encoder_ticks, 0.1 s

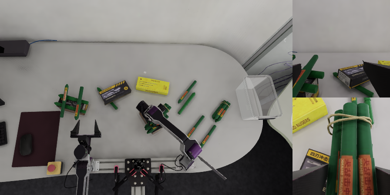R joints 43 101 83 -72 23 88, 282 -127 157, 26 -30 -92, -70 -72 4, 56. L joints -1 1 1 -2 0 -1, 239 289 194, 100 -1 -3, -1 -100 1, 88. Camera -7 14 1301, 33 -6 -94, -2 -100 5
2538,3197,2991,1229,2313,3046,56,2041,2059,2056,2024,2050,2042,88

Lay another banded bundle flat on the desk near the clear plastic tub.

2496,3097,2899,1258,2319,3001,15,2041,2059,2056,2024,2050,2042,88
